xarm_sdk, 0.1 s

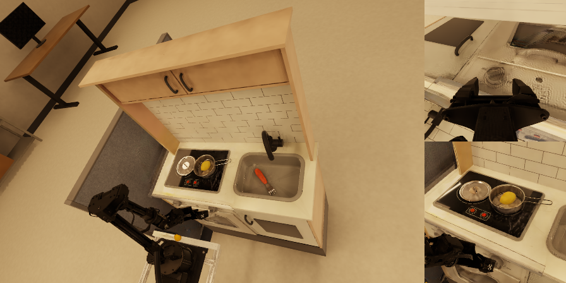R 175 -5 51, 51 -32 -80, 5 94 -34, 55. Camera -11 -499 844, 47 50 -73, 25 -87 -43
arm.set_servo_cartesian([174.9, -4.8, 51.3, -156.9, 29.9, -171.0])
arm.set_gripper_position(842)

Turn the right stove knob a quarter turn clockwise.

arm.set_servo_cartesian([174.7, -5.3, 40.3, -151.8, 27.6, -167.9])
arm.set_gripper_position(850)
